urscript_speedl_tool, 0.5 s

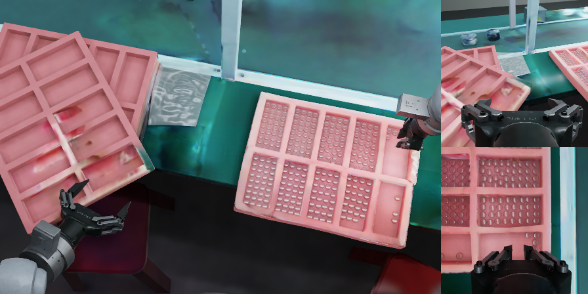R 432 1187 400, -6 100 7, 23 -5 97, 20. L -236 1074 253, 37 59 72, 89 1 -46, 102. Camera 1249, 0 95 31, 100 0 0

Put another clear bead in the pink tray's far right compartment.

speedl(in_tool([-0.050, -0.216, -0.006, 0.11, -0.14, 0.00]), a=5) # right
rq_move(206) # right
speedl(in_tool([0.000, 0.000, 0.000, 0.00, 0.00, 0.00]), a=5) # left
rq_move(0) # left
